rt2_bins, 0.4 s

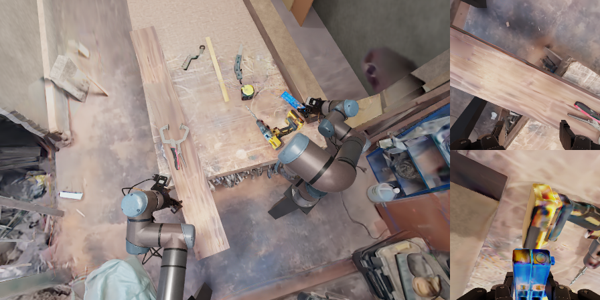R 317 -726 159, 64 -1 -77, 1 100 0, 40. L 413 81 294, 1 -34 -94, 100 0 0, 67. Camera 124 68 1397, 24 -25 -94, -71 -70 0

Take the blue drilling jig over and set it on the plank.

0 110 71 112 128 129 79 254 128 128 128 128 128 128 62
